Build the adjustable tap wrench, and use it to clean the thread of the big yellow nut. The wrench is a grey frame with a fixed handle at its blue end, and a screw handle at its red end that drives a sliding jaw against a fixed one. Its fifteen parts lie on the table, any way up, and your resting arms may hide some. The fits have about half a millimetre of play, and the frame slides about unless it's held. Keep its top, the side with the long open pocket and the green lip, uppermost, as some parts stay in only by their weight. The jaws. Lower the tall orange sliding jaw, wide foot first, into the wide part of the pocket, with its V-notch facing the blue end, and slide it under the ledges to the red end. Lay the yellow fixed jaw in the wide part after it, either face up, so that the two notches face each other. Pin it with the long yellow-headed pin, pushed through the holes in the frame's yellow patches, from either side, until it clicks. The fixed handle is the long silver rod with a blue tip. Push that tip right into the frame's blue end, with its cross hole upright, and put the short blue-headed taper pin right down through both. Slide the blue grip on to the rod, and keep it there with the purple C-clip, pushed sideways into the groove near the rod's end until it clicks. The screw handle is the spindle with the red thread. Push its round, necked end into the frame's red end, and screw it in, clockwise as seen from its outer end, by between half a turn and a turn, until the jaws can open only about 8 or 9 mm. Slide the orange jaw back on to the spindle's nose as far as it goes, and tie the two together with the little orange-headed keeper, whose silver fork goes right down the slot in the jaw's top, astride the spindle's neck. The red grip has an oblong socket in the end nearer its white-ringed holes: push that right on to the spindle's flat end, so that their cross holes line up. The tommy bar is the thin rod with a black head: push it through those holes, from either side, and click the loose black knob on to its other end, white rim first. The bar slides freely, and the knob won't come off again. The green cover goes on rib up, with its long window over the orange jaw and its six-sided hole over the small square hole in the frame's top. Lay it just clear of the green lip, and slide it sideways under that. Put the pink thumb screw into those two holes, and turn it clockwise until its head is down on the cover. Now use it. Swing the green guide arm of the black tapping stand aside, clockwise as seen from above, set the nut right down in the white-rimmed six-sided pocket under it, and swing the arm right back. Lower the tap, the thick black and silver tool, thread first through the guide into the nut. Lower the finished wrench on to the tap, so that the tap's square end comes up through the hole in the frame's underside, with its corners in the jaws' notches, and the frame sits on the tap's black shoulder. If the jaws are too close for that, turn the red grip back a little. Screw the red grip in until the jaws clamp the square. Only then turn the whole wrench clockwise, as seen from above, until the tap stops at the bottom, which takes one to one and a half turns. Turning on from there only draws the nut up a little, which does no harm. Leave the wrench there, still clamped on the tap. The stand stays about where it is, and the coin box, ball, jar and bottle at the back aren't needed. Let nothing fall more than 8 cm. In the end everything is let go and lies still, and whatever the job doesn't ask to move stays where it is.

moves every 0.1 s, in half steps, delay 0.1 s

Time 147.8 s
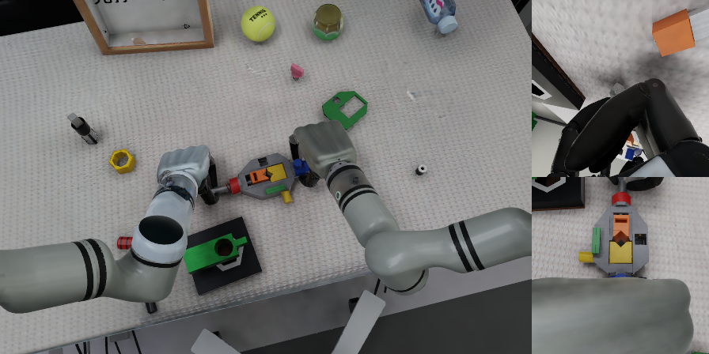C571 R517689317453587485470500595027e587613279 L479690305558580485489526596012e435592251

L500500502536500511492
L500500500536500511492
L500500500536500513492
L502500500536500511492
L502500500534500510492
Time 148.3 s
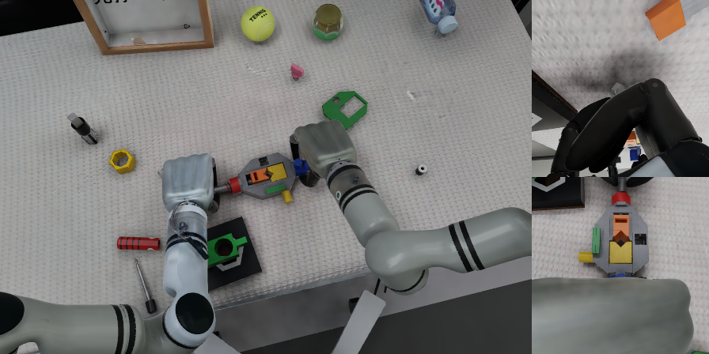C571 R517689317453587485470500596027e587613279 L479690306550586513488492599012e437608244

L502500500534500510492
L502500500521502507492
L500500498507502504492
hold
hold
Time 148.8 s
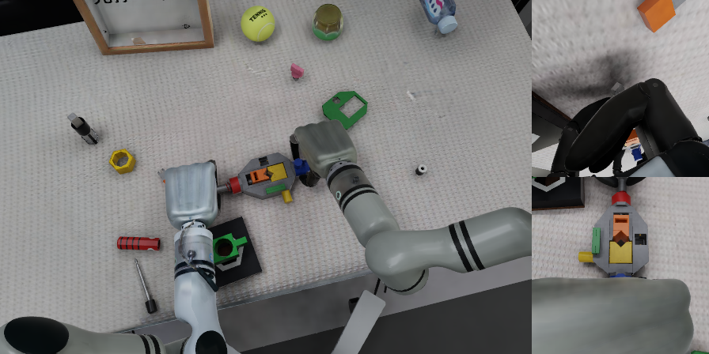C571 R517689317453587485470500596027e587613279 L479690306545585529489473596012e442617239

hold
hold
L502500500500500500514
L502500500500500500508
hold
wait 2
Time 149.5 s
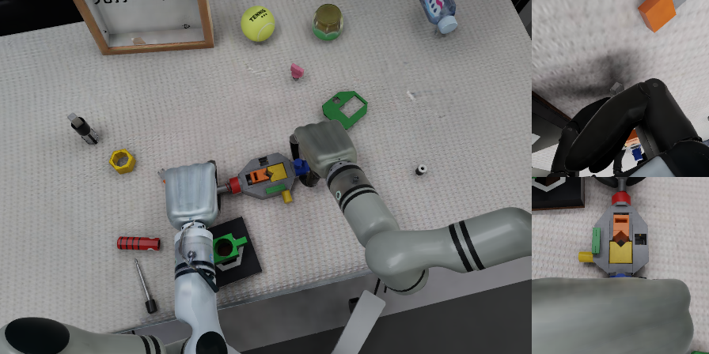C571 R517689317453587485470500596027e587613279 L479690306545585529489473596013e442617239

hold
L500498500500500500516
L500496498500500500516
L500496500486504497509
L499496504474506496500
L496494507472506495500
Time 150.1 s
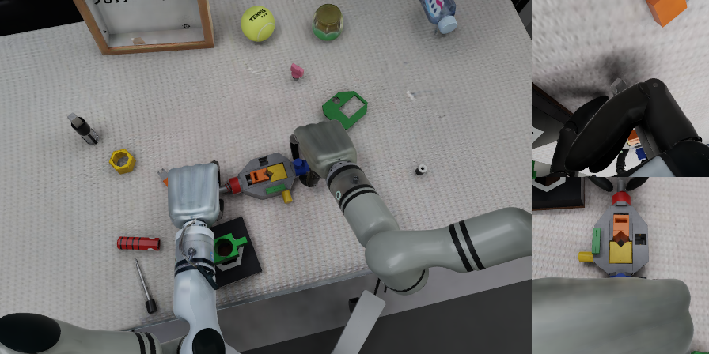C571 R517689317453587485470500596027e587613279 L480690305547586522491480598023e440614240

L499494506473508493500
L499496504471508493500
L499496506471508493500
L499496506471508491500
L499494506473508491500
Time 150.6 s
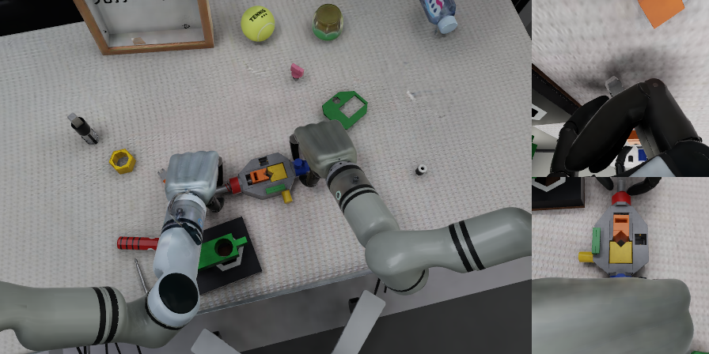C571 R517689317453587485470500596027e587613279 L481690305553585494498508600023e434599248

L499494506473508491500
L501496506471508491500
L499498506485504494487
L497500503496502499487
L497504497500500500481
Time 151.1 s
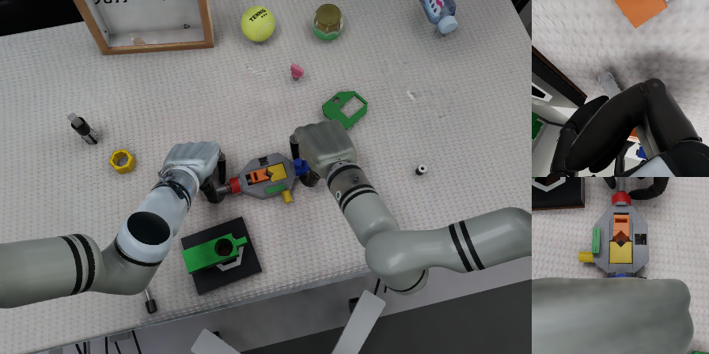C571 R517689317453587485470500596027e587613279 L482690306557578475506527596020e434587252

L496502499500500500486
L498502500500500500489
L498502500500500502489
L496500499500498502489
L498500500513498505490
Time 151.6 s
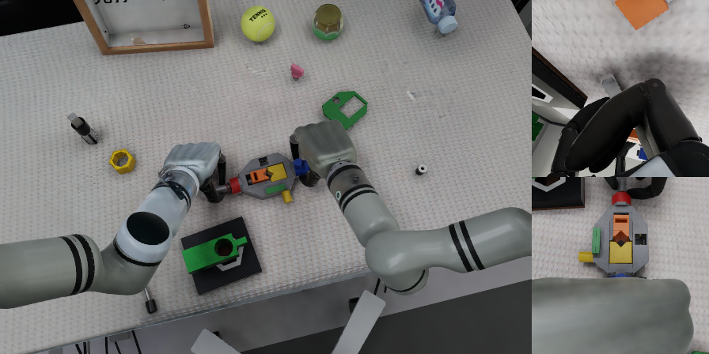C571 R517689317453587485470500595027e587613279 L482690306557578475506527596015e434588252

L500502500527500509490
L500502502531500510490
L500500500531500510490
L500500500531500510490
L500500500531498508490
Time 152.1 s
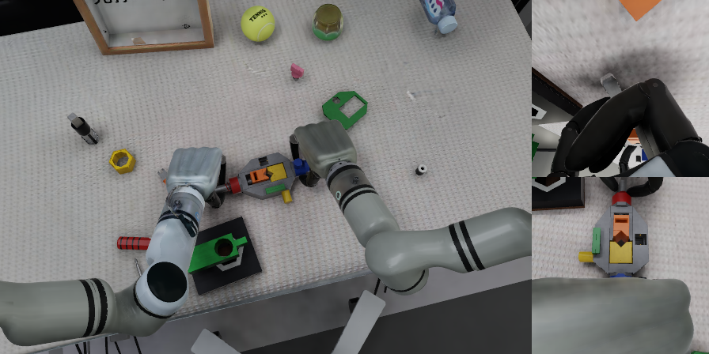C571 R517689317453587485470500596027e587613279 L482690306551586494505505600014e433599246

L502500500531498508490
L502500500531500510490
L502500499531500510490
L502500499533500510490
L502500499519500507490
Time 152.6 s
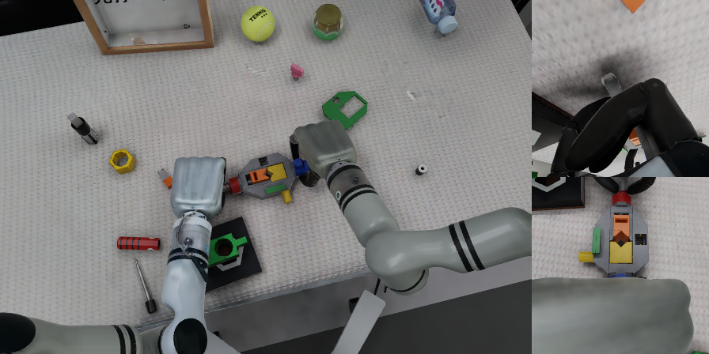C571 R517689317453587485470500596027e587613279 L482690307544588519505477597014e437613239

hold
hold
hold
L502500499500500500514
L502500500500500500509
hold
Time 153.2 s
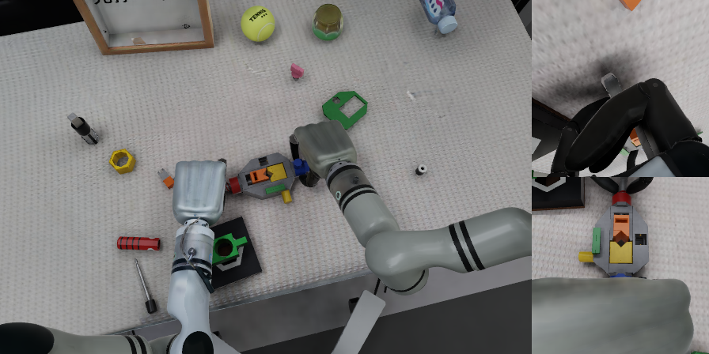C571 R517689317453587485470500595027e587613279 L482690306542587524505472596015e439616237

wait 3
L500500498500500500511
L500498498500500500511
L500496500490496491507
L496496501480492483500
L495496503474490479500
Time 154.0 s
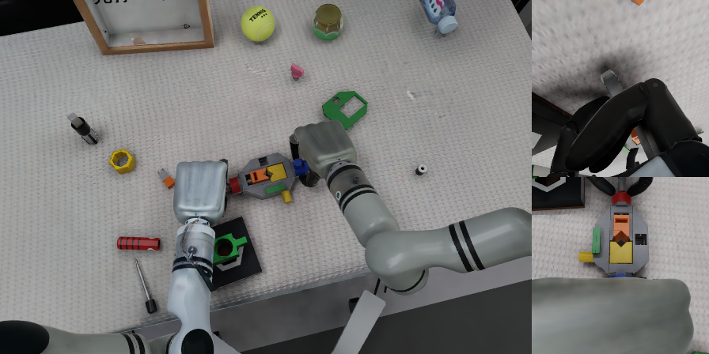C571 R517689317453587485470500595027e587613279 L483690306546587519503477597021e438615238

L495496505474488479500
L495496505476486482500
L495496505475486484500
L495494505475486484500
L495494505476486482500
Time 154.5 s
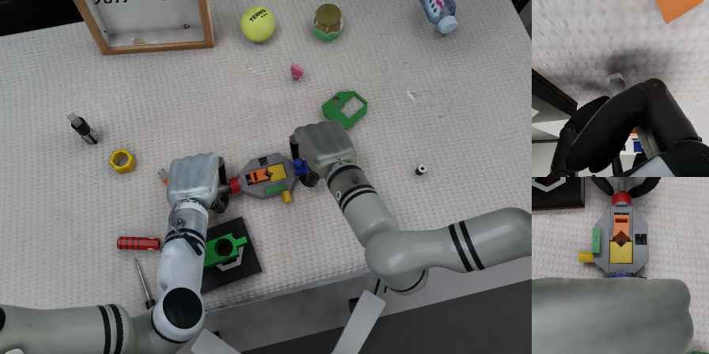C571 R517689317453587485470500595027e587613279 L483690306560580505490501600021e433606242

L492494506475486484500
L492496506475484486500
L494494507475484486500
L495496505473484485500
L494494509474482488500
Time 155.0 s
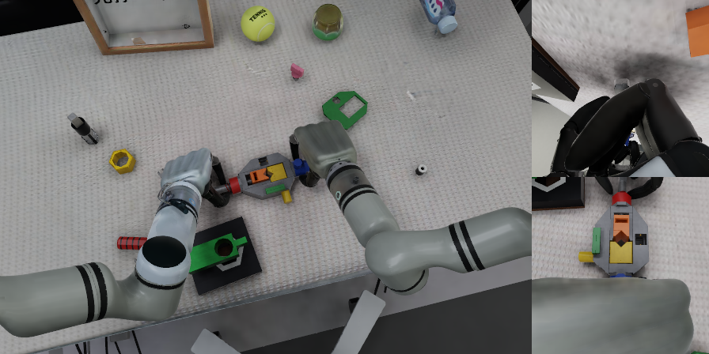C571 R517689317453587485470500595027e587613279 L483690306571570494480528594021e432597247

L494494509474482488500
L499498506485490492488
L499500506496496499488
L498500501500498500483
L496500499500498500487
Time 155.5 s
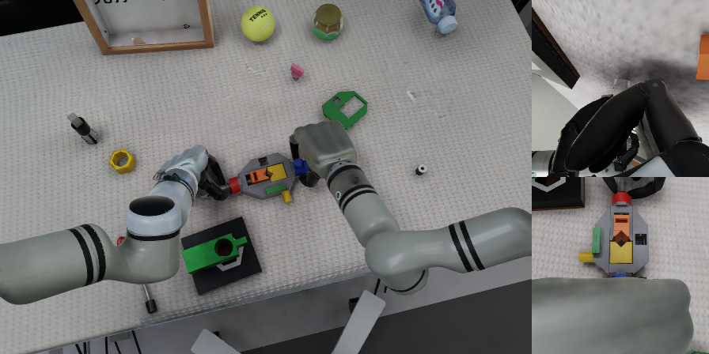C571 R517689317453587485470500595027e587613279 L483690306576564491475542587014e434591251

L494500501500498500491
L496500501500498502492
L496500501500498502492
L496500501513500505492
L498500501527500509492
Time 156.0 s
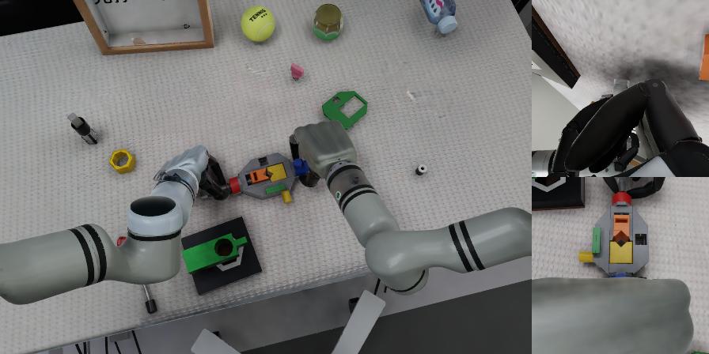C571 R517689317453587485470500595027e587613279 L484690306576564492474541588012e434592251

L498500501531500510492
L500500502533500510492
L500500502532500512492
L498502501530500511492
L498502500531500510492
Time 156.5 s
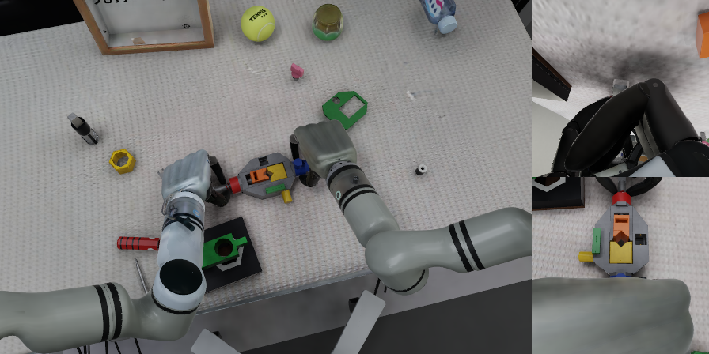C571 R517689317453587485470500596027e587613279 L484690307571570511472513595012e434605243

L498500500533500510492
L498500500533500510492
L500500500531500510492
L500500500517500506492
L500500500505500503492
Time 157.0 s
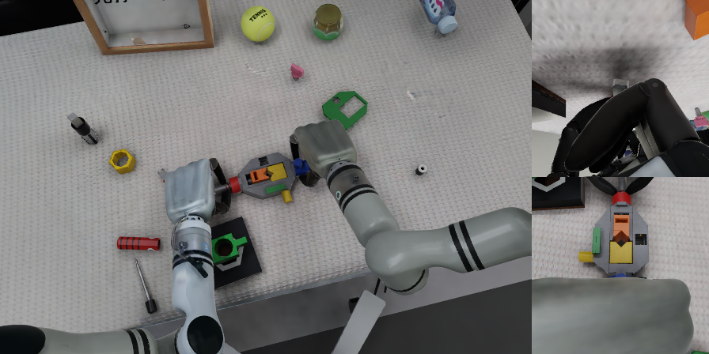C571 R517689317453587485470500596027e587613279 L484690307565570530472486595012e439616237

hold
hold
hold
L498500501500500500514
L498500501500500500508
hold
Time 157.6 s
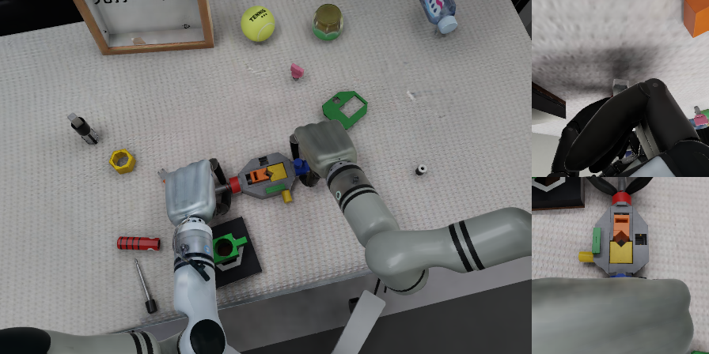C571 R517689317453587485470500596027e587613279 L484690307565570530472484595013e439617236

L500500500
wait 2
L498500500500500500511
L498498500500500500511
L498498500487502503507
L497498497472506504500
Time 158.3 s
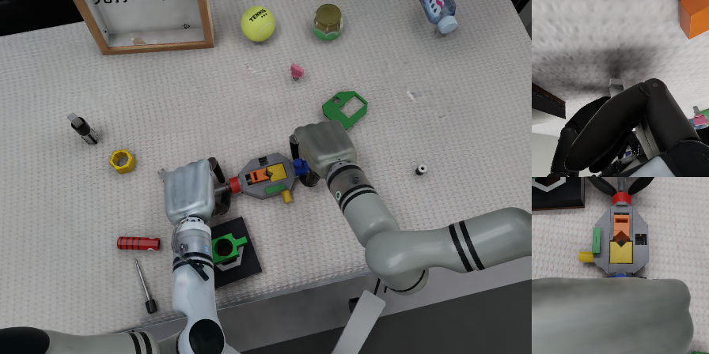C571 R517689317453587485470500595027e587613279 L483690306564571529473486595018e439616237

L497494503470508503500
L495494505470508503500
L497494503468508503500
L497494503468508503500
L499494504469510501500
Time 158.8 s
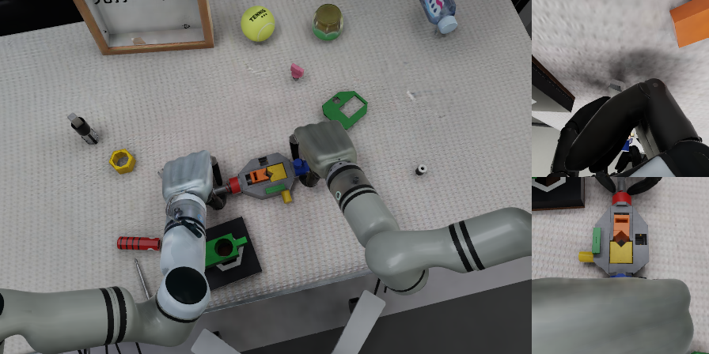C571 R517689317453587485470500595027e587613279 L482690306562579502480513597018e435602246

L500494502469510499500
L497494503471510499500
L499496504471512499500
L501498502484506498491
L503498503496500499491
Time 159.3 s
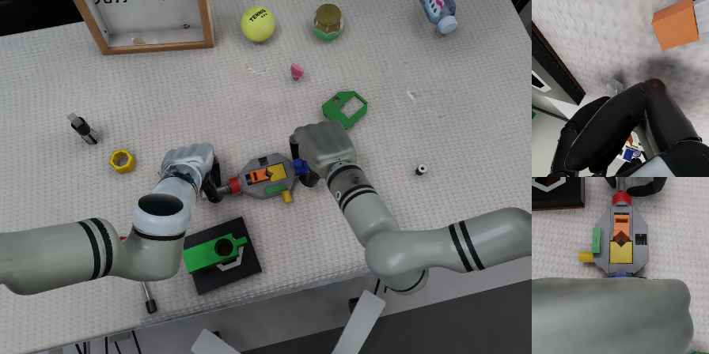C571 R517689317453587485470500595027e587613279 L481690306560576476490537592018e437587254

L503502497498500500484
L503502497500502500486
L502500499500502500491
L502500499500500500491
L502502499500500500491
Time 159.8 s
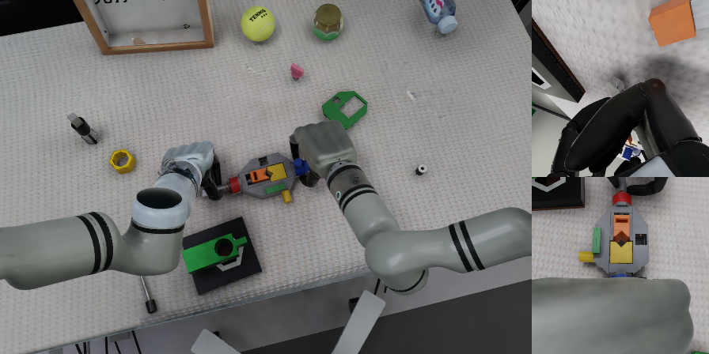C571 R517689317453587485470500595028e587613279 L481690306560576475490538592013e437587254

L502502500516500504491
L504500501529500509491
L502500499534502512491
L504502499536502511491
L504502499536500511491
L502502499534500510491
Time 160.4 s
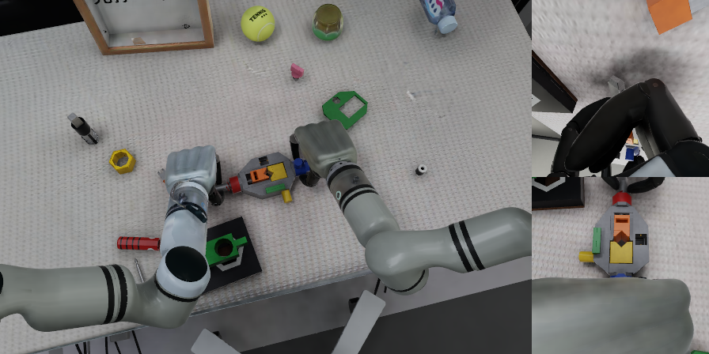C571 R517689317453587485471500596028e587613279 L481690307554584497487512598013e437599249

L502500499534500510491
L502500499534500512491
L502500499536500513491
L502500499536500511491
L503500497521502507491
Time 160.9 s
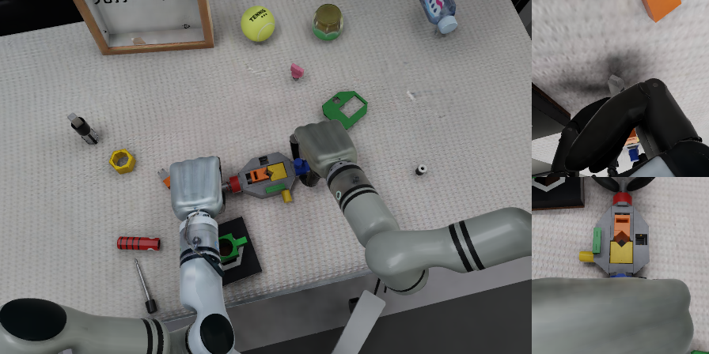C571 R517689317453587485471500596028e587613279 L481690307545586525487479597013e443614243

L503502497
L504502499
L504502499
L504502499
L504502499
L504502499
L504502499
L504502499
L504502499
L504502499
L504502499
L502502499
L502502499499500498514
L504502499499500498508
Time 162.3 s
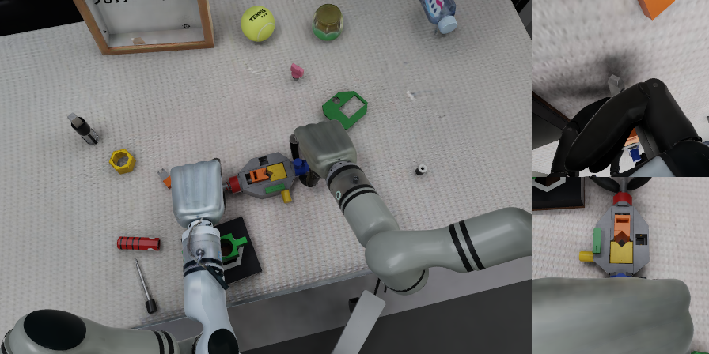C571 R517689317453587485470500595028e587613279 L481690307543585530488472595012e446617241

L504500499
L502500499
hold
hold
L502498499500500500511
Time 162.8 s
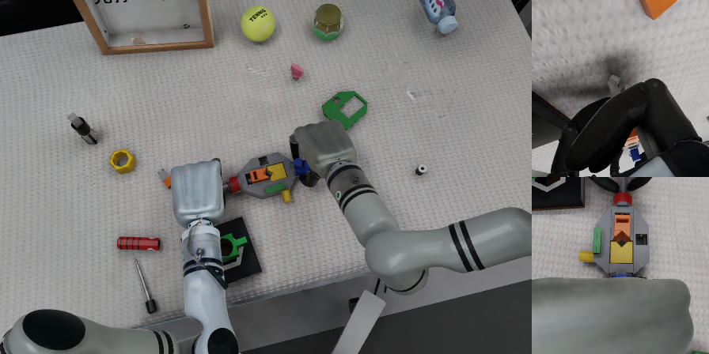C571 R517689317453587485470500595028e587613279 L481690307543585530488473595013e445617241

L500496498500500500511
L498496500488504497507
L493496502476506496500
L493496504470508495500
L493496504471508493500
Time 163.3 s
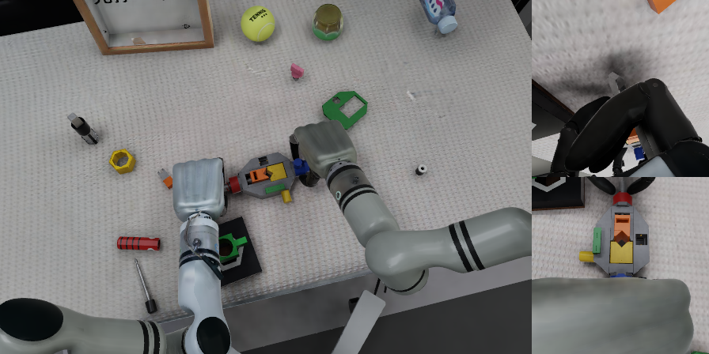C571 R517689317453587485470500595028e587613279 L482690306547587517491485599019e441611244

L491496504471508493500
L491496504471508493500
L491496504471508491500
L491496504471508491500
L491496504471508491500
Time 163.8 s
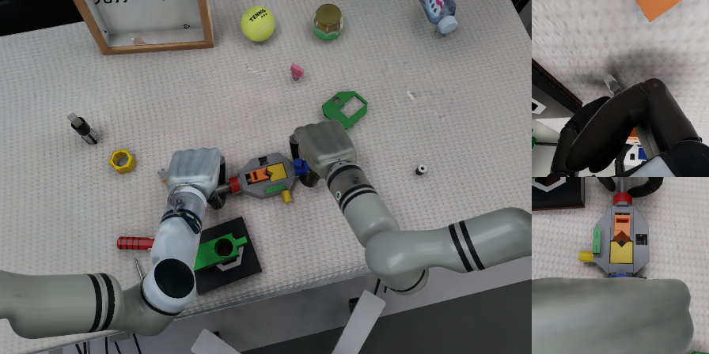C571 R517689317453587485470500595028e587613279 L482690306554583489500513599019e434595249

L492496506471508491500
L494498507485504494491
L495498505498500500491
L493502502501498502483
L493502502501498502485
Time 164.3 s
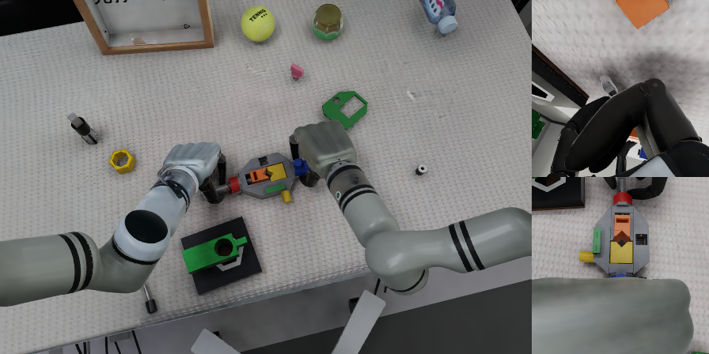C571 R517689317453587485470500595028e587613279 L482690306558577474507528596016e434586253

L496502501500498500489
L496500501500498500489
L496500501500498500489
L496500501513498505490
L498500501527498509490
L500500502531500510490
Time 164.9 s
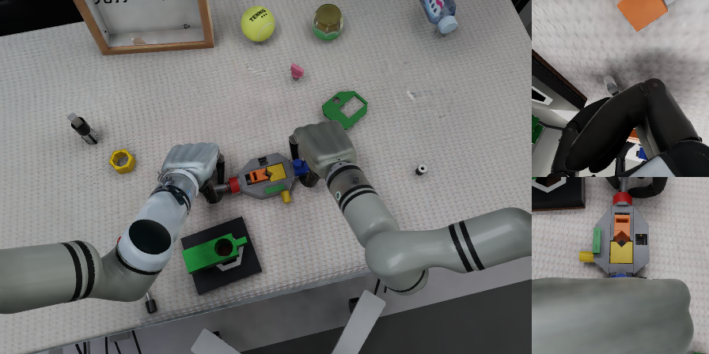C571 R517689317453587485470500595028e587613279 L481690306556580479505521598014e433589251

L501500502531500510490
L501500502531500510490
L501500502533500510490
L501500502533500510490
L500498500533500510490
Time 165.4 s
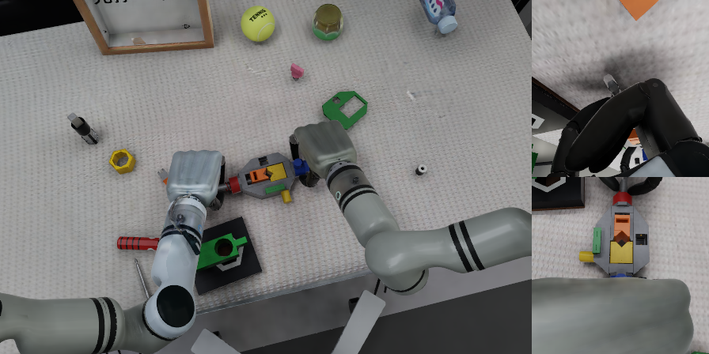C571 R517689317453587485470500596028e587613279 L482690306549587503504494600014e434604244

L500498500533500510490
L502498500533500510490
L502500500519500505490
hold
hold
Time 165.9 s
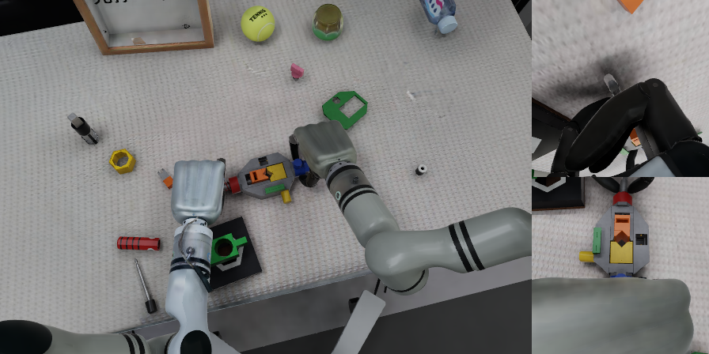C571 R517689317453587485470500595028e587613279 L481690307543587523505472596014e439616238

hold
hold
L500498500500500500514
L500498500500500500509
hold
hold
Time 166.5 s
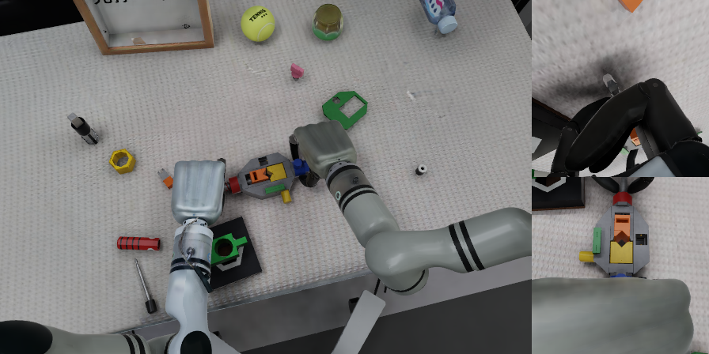C571 R517689317453587485470500595028e587613279 L482690306543587523505472596015e439615238

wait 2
L500498500500500500511
L500496500500500500511
L498498501484500496507
L495498503471500491500
L495496503467500490500
L495498503467498490500
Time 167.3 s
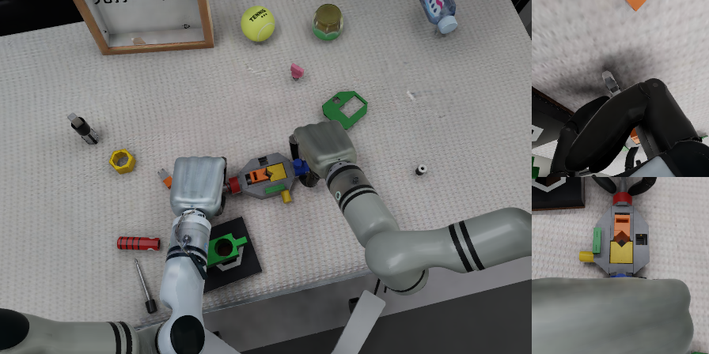C571 R517689317453587485470500595028e587613279 L482690306547588511505485599021e435609241

L495496503466498490500
L495496505466500490500
L497494505467500490500
L495496505467500490500
L497498505481498493489
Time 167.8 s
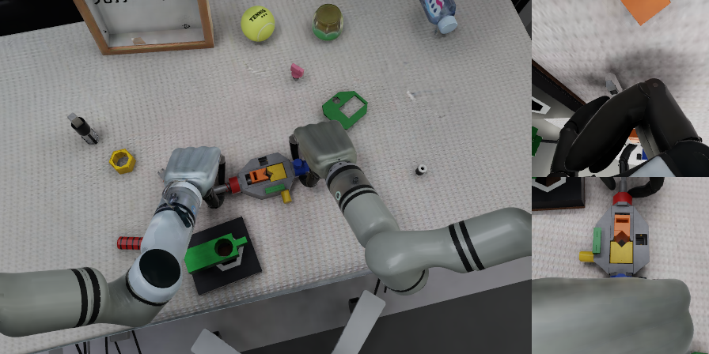C571 R517689317453587485470500595028e587613279 L482690306555582483505516599021e432594249

L499500504496498499489
L502504499500500500482
L500502500500500500486
L500502500500500500490
L500502498500500500490
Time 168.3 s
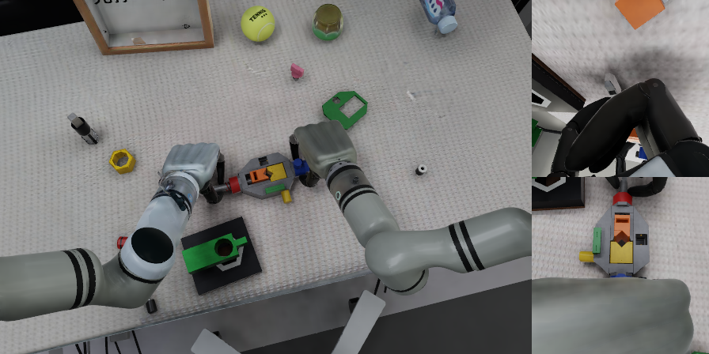C571 R517689317453587485470500595028e587613279 L481690306556580480505521598014e433590250

L500502498500500500490
L500502500514498503490
L502502500527498509490
L502502499533498510490
L502500499533500510490
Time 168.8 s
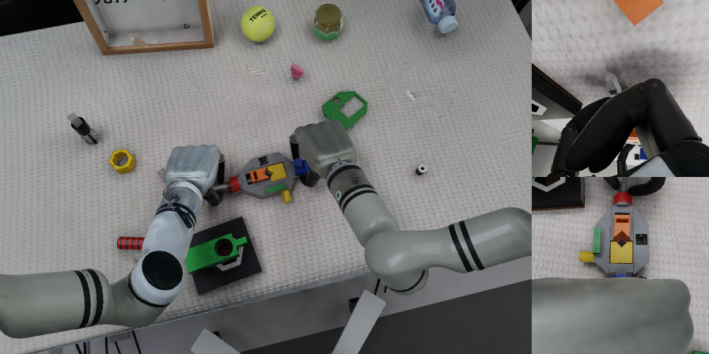C571 R517689317453587485470500596028e587613279 L482690307553584491504508600014e433597247

L502500499533500510490
L502500499533500510490
L502500499533500510490
L502500500534500510490
L502502499519500505490
